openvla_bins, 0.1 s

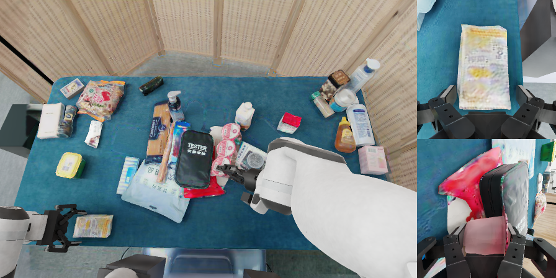R 58 117 790, -71 -10 70, -57 -50 -65, 52. L -440 306 774, 48 32 81, 0 93 -37, 85. Camera 840, -1 -36 -93

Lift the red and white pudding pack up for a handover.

129 128 117 125 138 124 37 123 123 113 128 128 129 254
